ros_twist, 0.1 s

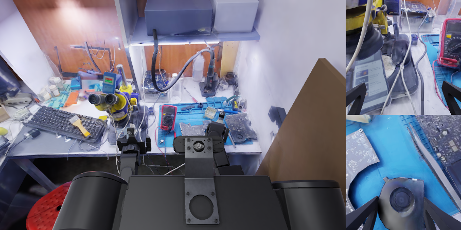R 517 -165 26, 46 -19 -87, -37 -93 1, 57. L 448 232 107, 95 2 -32, 2 -100 0, 99. Camera -126 40 865, 69 2 -73, 1 -100 -2

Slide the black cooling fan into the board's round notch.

right_twist: {linear: {x: -0.007, y: 0.010, z: -0.027}, angular: {x: 0.11, y: 0.02, z: -0.18}}
right_gripper: {position: 0.041}
left_twist: {linear: {x: 0.000, y: 0.000, z: 0.000}, angular: {x: 0.00, y: 0.00, z: 0.00}}
left_gripper: {position: 0.099}
